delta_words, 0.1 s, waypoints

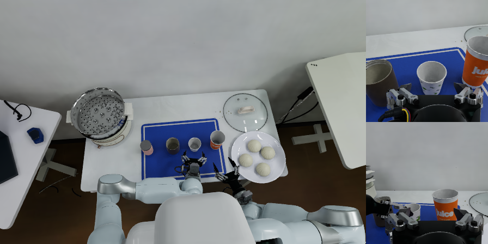R 181 1156 314, -38 20 90, 93 13 36, 90. L 45 1219 384, 7 60 80, 100 0 -9, 89. Camera 1313, -1 91 42, 100 1 0

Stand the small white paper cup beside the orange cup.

done
